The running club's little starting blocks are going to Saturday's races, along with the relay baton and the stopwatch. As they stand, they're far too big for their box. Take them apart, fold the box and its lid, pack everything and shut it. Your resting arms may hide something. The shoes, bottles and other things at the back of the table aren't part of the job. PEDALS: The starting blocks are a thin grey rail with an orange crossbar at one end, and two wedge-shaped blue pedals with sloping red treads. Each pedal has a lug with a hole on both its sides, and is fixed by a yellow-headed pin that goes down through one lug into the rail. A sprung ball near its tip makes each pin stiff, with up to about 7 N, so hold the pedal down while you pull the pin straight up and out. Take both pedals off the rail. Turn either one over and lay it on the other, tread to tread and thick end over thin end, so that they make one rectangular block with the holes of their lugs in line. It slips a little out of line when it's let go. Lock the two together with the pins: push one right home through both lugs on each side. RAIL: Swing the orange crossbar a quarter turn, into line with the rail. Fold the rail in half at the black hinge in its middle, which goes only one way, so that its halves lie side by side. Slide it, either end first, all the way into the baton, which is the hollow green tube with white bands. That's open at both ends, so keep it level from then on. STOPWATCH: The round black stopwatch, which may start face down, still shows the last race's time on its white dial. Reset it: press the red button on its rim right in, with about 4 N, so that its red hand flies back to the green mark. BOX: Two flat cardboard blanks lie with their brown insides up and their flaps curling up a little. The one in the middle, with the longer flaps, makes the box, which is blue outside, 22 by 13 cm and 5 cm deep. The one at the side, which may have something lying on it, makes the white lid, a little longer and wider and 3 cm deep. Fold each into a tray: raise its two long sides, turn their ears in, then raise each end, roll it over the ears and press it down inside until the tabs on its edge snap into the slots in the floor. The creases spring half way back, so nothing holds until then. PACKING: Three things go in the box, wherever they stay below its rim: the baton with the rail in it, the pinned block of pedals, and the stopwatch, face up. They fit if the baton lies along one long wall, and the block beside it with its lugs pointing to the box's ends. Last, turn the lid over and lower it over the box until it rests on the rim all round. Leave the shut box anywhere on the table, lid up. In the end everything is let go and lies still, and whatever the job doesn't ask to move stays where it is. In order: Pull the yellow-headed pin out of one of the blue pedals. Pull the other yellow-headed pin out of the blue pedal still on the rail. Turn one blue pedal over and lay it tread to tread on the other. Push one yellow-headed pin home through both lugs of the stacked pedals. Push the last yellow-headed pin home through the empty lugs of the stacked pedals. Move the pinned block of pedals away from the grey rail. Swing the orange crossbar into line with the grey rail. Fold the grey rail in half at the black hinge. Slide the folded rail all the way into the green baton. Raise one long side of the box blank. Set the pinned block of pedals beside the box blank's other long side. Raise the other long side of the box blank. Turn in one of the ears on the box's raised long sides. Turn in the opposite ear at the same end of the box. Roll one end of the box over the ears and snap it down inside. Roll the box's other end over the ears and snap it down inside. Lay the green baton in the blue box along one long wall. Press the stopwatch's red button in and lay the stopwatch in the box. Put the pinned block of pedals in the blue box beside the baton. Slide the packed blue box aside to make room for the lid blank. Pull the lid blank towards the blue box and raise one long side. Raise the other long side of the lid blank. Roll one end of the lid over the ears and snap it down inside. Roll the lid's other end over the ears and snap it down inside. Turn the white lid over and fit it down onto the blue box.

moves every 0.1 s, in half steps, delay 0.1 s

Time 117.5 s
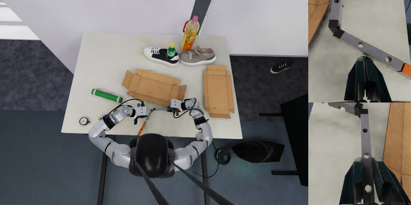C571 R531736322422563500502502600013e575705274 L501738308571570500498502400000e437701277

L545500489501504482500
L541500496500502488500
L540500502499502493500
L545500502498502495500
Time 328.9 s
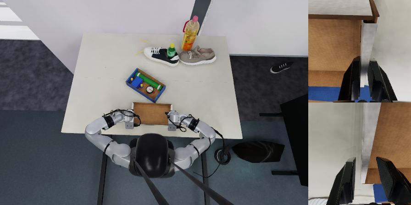C571 R536744315502594534400500505029e577696276 L475749316503594533400501509009e436691279

R494446483
R521460487
R549466491
R566460493e528446454
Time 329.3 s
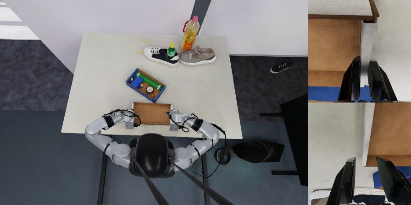C571 R539734312503594534400501505029e579690273 L475749316503594533400501509009e436691279

R559456494499496506500e523448451
R559456492497496510500
R544470488494496510500
R519452487497496521508
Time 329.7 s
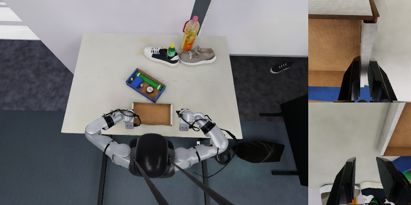C571 R550726312501594534400500504029e583681264 L475749316503594533400501508009e436690279

R494438483499496534508
R480422479501496544511 L500454496
R470420476500496548508 L500408488
R465416476501494551511 L505382482499504497492
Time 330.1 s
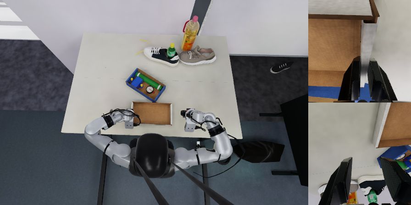C571 R551715309484592535402482502041e584676257 L474745316502594534400500508009e436688278

R465414476500494553507 L510388478497506494492
R464414478501494551510 L515422494499512486492
R467416477499496550507 L519452511501516478492
R477442485498498536500 L513480514503514483492
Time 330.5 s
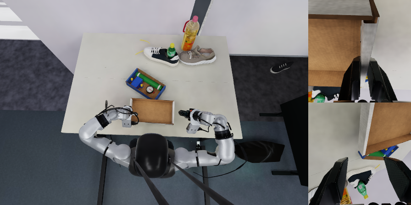C571 R546700305458584535410455499053e584673253 L475727315508593535401504512009e434680275

R478440486498498536508 L514484524507516479492
R478434483501498539507 L517488535510520474492
R483444486499498534500 L509492533509514480492
R481442485498498536507 L511492534509516480492
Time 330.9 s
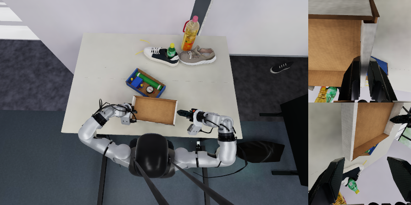C571 R543689302441573534421438497061e584671250 L478725319525590536404518522009e434680274

R478434483498498540507 L516490537512520475492
R485446487498500531500 L510492531509514480492
R474474501498500524500 L510490535512516479492
R462498511499500518500 L518488538512520475492
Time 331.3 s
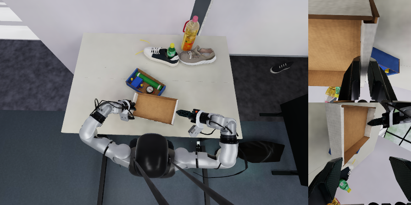C571 R539679299429562533433426495067e584671249 L481724324540584537410529533009e434682275

R470506513498502512500 L507490532510514483492
R486504508497502505500 L506490531510514483492
R499500506 L508490530509514480492
L510490531509514480492
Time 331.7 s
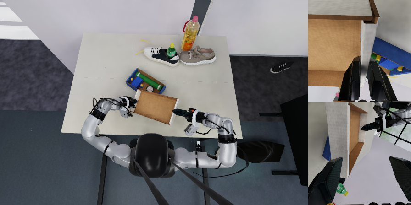C571 R535680300426558533437422495067e584671249 L484722329555576535419539543009e435684278

L503492523507508488492
L504492518506508490492
L505492516506508490492
L505492519507508488492
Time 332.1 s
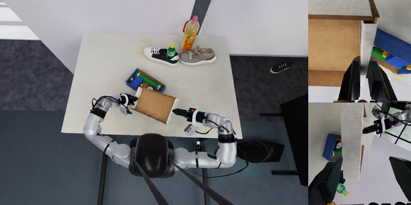C571 R535680300425558533437422495067e584671249 L485722332564569534425544549009e437685280

L505492519507508488492
L505492519507508488492
L504494518506508490492
L502494513503504495492
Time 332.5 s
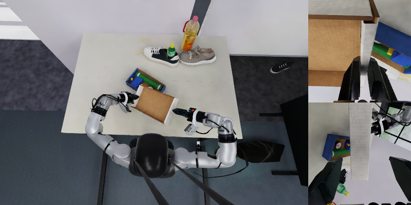C571 R535680301425557533438422496067e584671249 L486721335570563532431549554009e438686281

L501494507
L499494502
hold
L502496501
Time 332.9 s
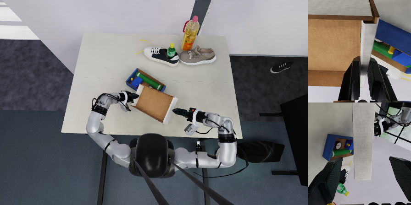C571 R535680301425557533438421496067e584671249 L486721336571562532432549555009e439687282

L499496502
L499496502
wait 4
R487508499503500504500
R477516501
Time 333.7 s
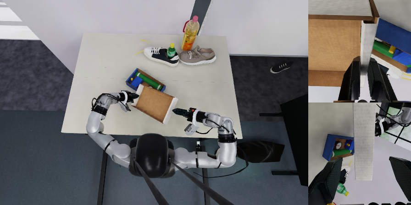C571 R535680300424557533439421496067e584671249 L486721336572562532433549555009e439687282

R474524501503502502500
R483516502
R488514505
R487512507
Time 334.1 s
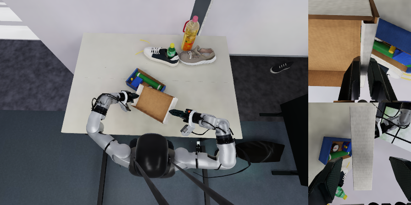C571 R531682300423554534441419495067e584670248 L486721336572562532433549555009e439687282

R487512507
R493508505
R493508505
R492508507
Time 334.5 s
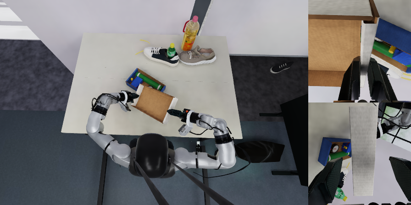C571 R529684301423554534441420495067e584671248 L486721336572562532433549555009e439687282

R489510508
R492508507
R495504504
hold
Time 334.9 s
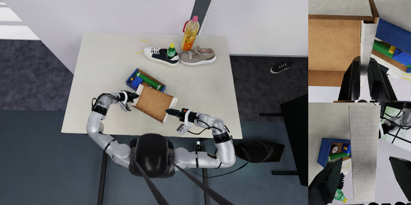C571 R527685302423554534441419495067e584671249 L486721336572562532433549555009e439687282

hold
hold
R500500500503500499460
R500500500503500499460
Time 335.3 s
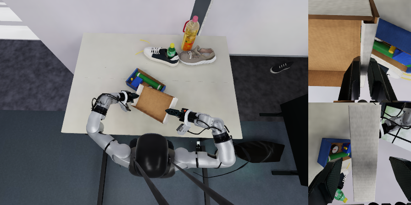C571 R527685302423554534441420495061e584671250 L486721336572562532433549555009e439687282

R500500500503500499460
R502500501500500500465
R502498501500500500466
R500498500500500500466
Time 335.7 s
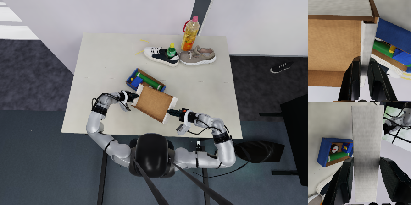C571 R527685302423555534440420495035e584671249 L486720336572562532433549555009e439687282

R500498500500500500466
hold
hold
hold
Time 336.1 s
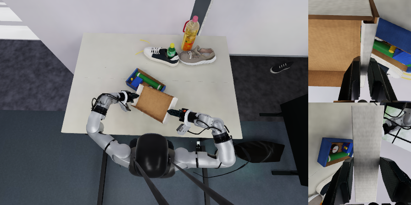C571 R527685302424555534440420495035e584671249 L486720336572562532433549556009e439687282

hold
L500502500500500500514
L500500500500500500507
hold
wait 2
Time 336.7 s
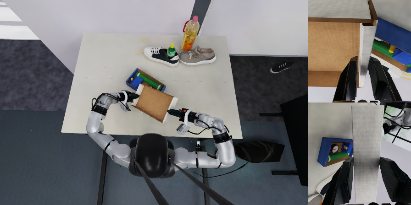C571 R527685302424555534440420495035e584671250 L486720336572562532433549555015e439687282

hold
hold
L500500500500500500515
L500500500500500500515
L500500500500500500508
